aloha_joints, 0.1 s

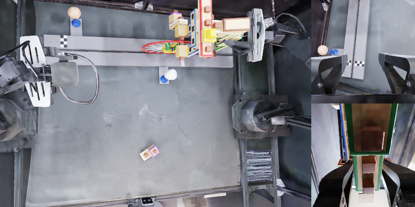R joints -76 -12 43 93 77 54, 237 -179 302, -3 100 -7, -100 -4 -8, 31. L joints 32 -48 44 0 58 30, 131 270 248, 30 -50 -81, -95 -12 -28, 50. Camera -4 197 870, 7 -27 -96, -2 -96 27
[0.565, -0.839, 0.765, -0.008, 1.012, 0.523, 0.78, -1.324, -0.213, 0.754, 1.630, 1.343, 0.943, 0.48]

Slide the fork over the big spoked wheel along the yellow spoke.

[0.565, -0.839, 0.765, -0.008, 1.012, 0.523, 0.79, -1.320, -0.166, 0.762, 1.644, 1.346, 0.904, 0.00]
